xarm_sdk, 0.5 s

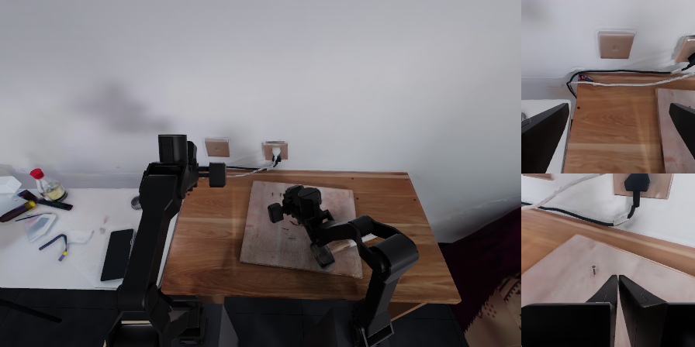R 412 -33 62, 82 38 -43, 42 -91 0, 2. L 348 235 276, 76 0 -66, 0 -100 0, 86. Camera -118 47 838, 63 1 -77, 2 -100 0
right.set_servo_cartesian([412.1, -33.3, 62.3, 179.8, -64.3, 25.2])
right.set_gripper_position(17)
left.set_servo_cartesian([347.8, 234.8, 276.1, 179.6, -49.0, 0.4])
left.set_gripper_position(850)

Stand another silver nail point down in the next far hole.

right.set_servo_cartesian([400.4, -38.5, 67.3, 185.9, -63.0, 18.6])
right.set_gripper_position(79)
left.set_servo_cartesian([347.8, 234.8, 276.1, 179.5, -49.1, 0.5])
